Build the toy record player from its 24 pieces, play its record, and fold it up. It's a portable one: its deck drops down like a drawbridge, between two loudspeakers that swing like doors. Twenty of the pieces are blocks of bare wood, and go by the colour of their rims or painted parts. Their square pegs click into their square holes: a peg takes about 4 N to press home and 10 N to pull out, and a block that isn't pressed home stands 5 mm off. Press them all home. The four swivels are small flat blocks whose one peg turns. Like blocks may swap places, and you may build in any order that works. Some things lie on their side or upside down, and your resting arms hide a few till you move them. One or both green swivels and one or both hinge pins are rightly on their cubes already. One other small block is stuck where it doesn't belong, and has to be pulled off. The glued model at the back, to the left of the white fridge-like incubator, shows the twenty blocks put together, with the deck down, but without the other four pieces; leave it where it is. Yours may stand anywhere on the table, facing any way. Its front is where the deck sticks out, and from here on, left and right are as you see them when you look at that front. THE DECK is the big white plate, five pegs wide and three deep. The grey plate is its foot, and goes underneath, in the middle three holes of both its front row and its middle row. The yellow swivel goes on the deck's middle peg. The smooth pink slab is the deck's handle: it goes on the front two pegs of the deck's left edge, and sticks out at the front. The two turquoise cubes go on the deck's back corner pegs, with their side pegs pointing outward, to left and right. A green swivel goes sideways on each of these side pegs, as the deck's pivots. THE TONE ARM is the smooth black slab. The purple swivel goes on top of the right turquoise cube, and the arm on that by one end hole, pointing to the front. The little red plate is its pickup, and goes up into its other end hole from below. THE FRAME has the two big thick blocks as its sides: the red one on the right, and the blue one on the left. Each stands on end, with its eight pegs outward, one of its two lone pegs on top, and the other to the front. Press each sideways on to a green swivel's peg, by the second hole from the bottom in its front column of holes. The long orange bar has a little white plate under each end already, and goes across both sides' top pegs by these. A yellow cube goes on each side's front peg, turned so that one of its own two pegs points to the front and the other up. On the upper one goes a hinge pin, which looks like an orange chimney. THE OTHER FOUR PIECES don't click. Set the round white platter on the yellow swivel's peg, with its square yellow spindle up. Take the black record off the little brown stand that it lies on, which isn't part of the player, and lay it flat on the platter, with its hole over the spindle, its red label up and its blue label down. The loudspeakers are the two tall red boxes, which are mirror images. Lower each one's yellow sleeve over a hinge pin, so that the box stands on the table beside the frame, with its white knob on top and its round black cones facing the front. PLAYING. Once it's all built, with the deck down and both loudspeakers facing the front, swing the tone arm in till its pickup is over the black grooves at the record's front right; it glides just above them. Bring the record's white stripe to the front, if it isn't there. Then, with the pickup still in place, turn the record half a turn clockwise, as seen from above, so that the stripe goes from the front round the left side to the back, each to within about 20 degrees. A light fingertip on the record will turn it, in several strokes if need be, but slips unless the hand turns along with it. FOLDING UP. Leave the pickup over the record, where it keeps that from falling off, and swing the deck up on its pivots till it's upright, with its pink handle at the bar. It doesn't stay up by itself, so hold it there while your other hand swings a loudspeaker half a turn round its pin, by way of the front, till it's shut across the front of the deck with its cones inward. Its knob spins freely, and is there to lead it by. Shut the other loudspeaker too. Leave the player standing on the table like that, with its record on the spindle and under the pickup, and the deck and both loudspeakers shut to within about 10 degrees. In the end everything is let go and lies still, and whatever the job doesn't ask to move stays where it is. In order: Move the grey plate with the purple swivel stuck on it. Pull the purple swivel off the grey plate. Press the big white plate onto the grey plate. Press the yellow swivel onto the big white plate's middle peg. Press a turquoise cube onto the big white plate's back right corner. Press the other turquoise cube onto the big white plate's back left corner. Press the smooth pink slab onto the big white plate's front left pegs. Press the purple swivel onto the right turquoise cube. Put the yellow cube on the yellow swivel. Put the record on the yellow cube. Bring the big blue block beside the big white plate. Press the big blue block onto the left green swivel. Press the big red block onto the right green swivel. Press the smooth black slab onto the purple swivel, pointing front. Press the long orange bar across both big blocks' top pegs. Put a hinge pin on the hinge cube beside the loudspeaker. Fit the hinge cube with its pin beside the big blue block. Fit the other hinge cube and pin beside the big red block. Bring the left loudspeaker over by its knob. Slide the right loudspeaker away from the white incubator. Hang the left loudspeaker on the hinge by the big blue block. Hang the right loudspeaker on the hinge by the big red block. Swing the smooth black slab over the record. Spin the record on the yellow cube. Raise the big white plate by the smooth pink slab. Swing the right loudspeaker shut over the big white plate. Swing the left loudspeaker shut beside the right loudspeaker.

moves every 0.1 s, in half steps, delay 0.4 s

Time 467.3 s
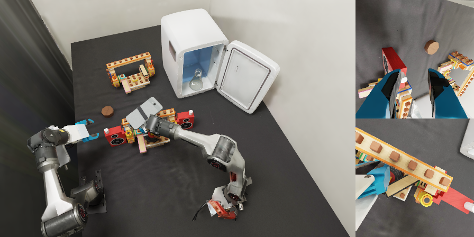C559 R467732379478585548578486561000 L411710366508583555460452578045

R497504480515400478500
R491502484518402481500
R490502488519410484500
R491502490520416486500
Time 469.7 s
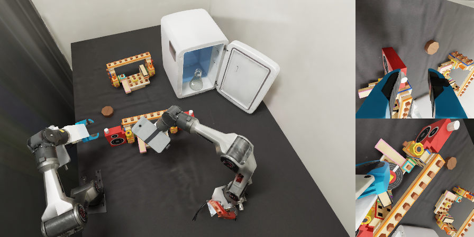C559 R471733363457590511426458553000 L411710366508583555460452578045

hold
hold
hold
R494512504
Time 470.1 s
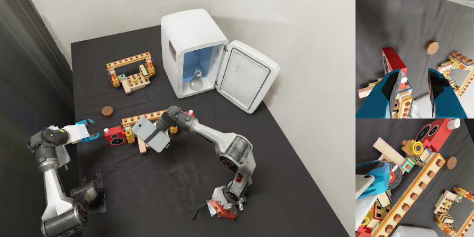C559 R471735364457590511426458553000 L411710366508583555460452578045

R489524507
R488530508
R489528507
R500526500498498495500
R509524493496498492500
R510516491498498495500
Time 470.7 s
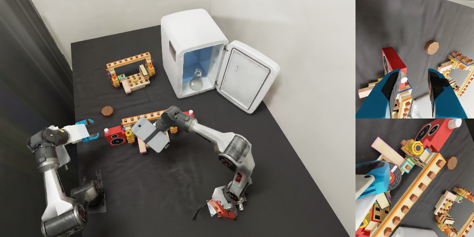C559 R470738365457590511426458553000 L411710366508583555460452578045

R509514493498498495500
R501512496493522497500
R495510502487546501500
R490510509481566506500
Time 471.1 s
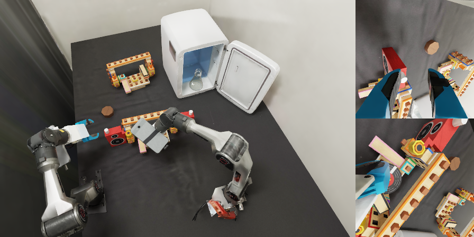C559 R469740365458590511426459553000 L411710366508583555460452578045

R488510515480572508500
R489510517482572508500
R490512520482572508500
R494512521482574508500
